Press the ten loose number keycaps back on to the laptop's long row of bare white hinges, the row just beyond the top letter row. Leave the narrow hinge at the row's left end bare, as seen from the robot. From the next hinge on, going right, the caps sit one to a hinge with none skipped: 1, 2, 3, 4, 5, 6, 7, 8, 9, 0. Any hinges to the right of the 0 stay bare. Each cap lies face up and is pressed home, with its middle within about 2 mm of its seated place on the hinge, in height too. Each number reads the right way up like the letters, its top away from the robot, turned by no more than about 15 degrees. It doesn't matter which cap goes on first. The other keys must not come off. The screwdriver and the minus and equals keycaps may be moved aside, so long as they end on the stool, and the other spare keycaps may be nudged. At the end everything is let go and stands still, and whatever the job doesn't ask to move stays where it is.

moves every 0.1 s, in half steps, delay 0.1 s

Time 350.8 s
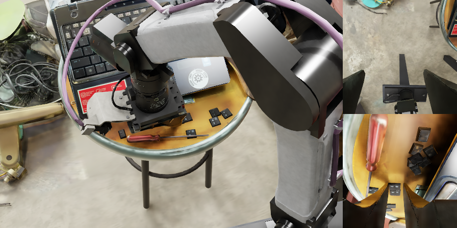C560 R502678350502600499467501594018 L409602332489588546597499525087

R506506492497500497494
R504506493497500497495
R502506493498500499495
R503506495498500499504
R505506495
R505506495
R502506493
R502506493
R501500498500500500500
R499494502502500501500
R495482505505500505500
R492472508508500508500
R481434515513500509500
R470398520517502508500
R442376546526504514500
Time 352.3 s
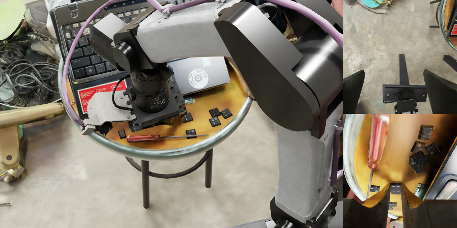C560 R503676349503600498467503594015 L409602332489588546597499525087

R417372569534504518500
R414384574535506514500
R416400576532508510500
R425426569528508505500
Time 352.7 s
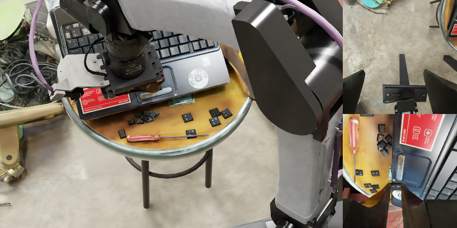C560 R490659359496599510468489594015 L409602332489588546597499525087

R434440565526508504500
R444444556524506504500
R442446556524506504500
R439446557524506504500
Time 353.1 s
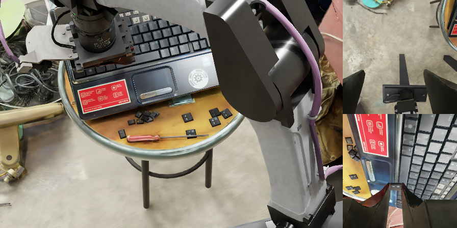C560 R480652368495598519470480593015 L409602332489588546597499525087

R440452555522506505500
R440460555522506505500
R445466552522506505500
R448470547520506505500
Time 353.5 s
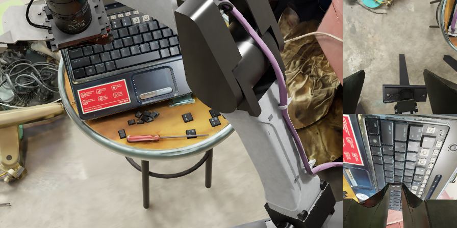C560 R470649377494596526472473592015 L409602332489588546597499525087

R458472538518506504500
R466480529518506504500
R475486523516504504500
R478488518516504504500
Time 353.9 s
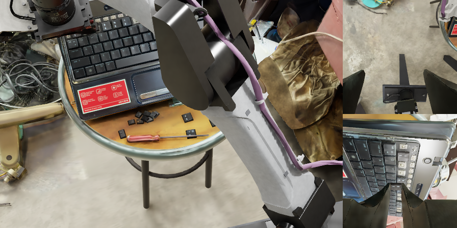C560 R464650382494595531474469591015 L409602332489588546597499525087

R478486518514504505500
R479484516514504505500
R481480513514502505500
R484482510512502505500
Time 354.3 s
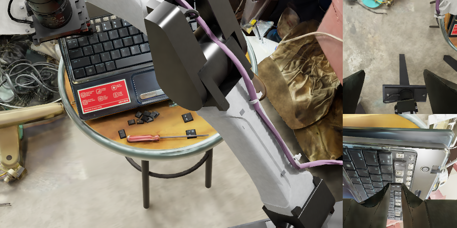C560 R462652384495594533474467591015 L409602332489588546597499525087

R487486507512502505500
R489490507509502504500
R496492501506502500500
R498490499506502500500
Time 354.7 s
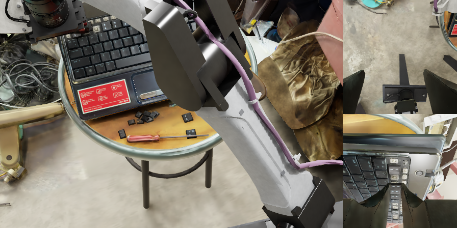C560 R461652385492593535475464590015 L409602332489588546597499525087

R498490499506502500500
R499490498506502500500
R499488498506502500500
R500486500506502500500
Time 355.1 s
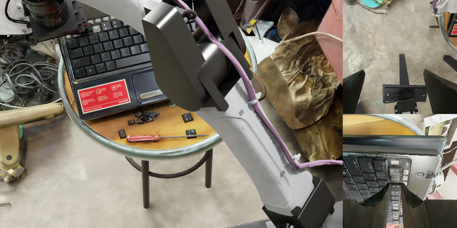C560 R460653384492593535475464590015 L409602332489588546597499525087

R501484502506504500500
R501482504504502501500
R501484502
R499486502
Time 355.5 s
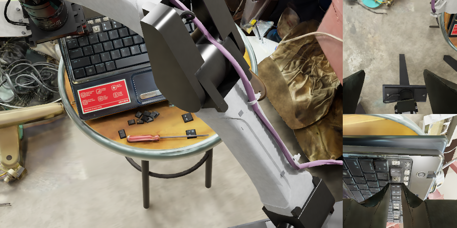C560 R461653384494593536475463590015 L409602332489588546597499525087

R499486502
R499486502
R499486502
R499486502
R499488502
R498488501
R498490501
R498492501
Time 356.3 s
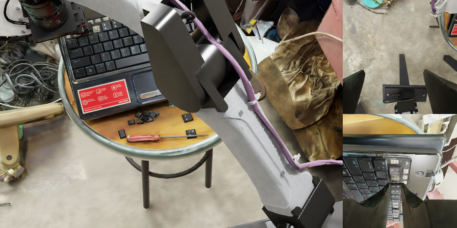C560 R461652385494593537475463589015 L409602332489588546597499525087

R498492501
R500494500
R500496500
hold
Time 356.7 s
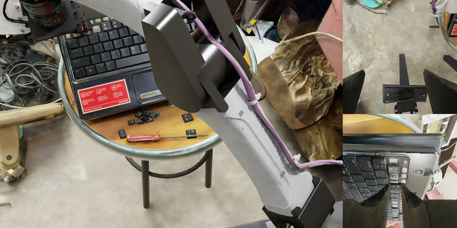C560 R460652385493592537475462589015 L409602332489588546597499525087

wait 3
R499504498
R499504496
R499510496
R499518498498500499500
R501526496497500497500
R501532496497500495500
R503534495494500493500
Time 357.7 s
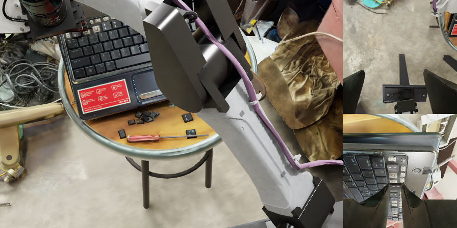C560 R460651385493592538475462589015 L409602332489588546597499525087

R503536495494500493500
R503536495494500493500
R503536495494500493500
R505546497494500493500
R505554497492500492500
R507558496491500490500
R507562496491500490500
R509568496491500490500
